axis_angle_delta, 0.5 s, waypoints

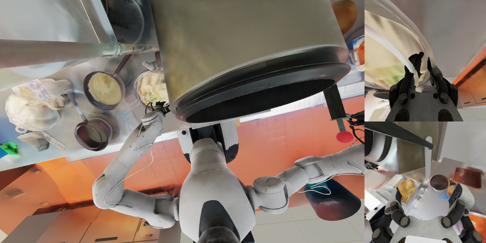R 353 -549 402, 84 48 -27, 49 -87 -1, 121. L 390 182 86, 1 -1 -100, -100 -6 -1, 8. Camera 641 -74 956, -39 18 -90, -28 -96 -7

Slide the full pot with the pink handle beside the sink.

left position: -12.9 4.8 0.2; rotation: 0.00 -0.03 1.00 29.6; gripper: 0.0
